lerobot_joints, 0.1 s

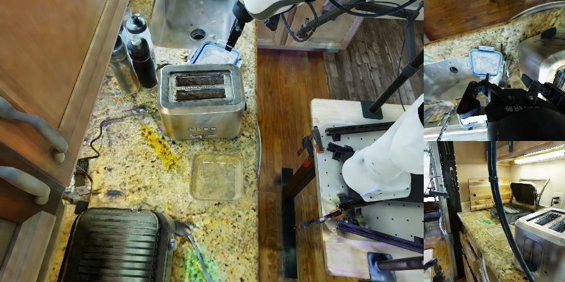R joints -36 2 -3 -124 15 139 -35, 483 -351 191, 26 -2 -96, 23 97 4, 88. Camera 494 360 850, 3 -45 -89, -100 -8 0
{"j1.pos": -35.8, "j2.pos": 2.2, "j3.pos": -2.6, "j4.pos": -124.3, "j5.pos": 14.6, "j6.pos": 139.1, "j7.pos": -35.5, "grip.pos": 100}

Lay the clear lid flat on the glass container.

{"j1.pos": -35.8, "j2.pos": 10.6, "j3.pos": -3.0, "j4.pos": -114.8, "j5.pos": 12.3, "j6.pos": 138.2, "j7.pos": -31.6, "grip.pos": 100}
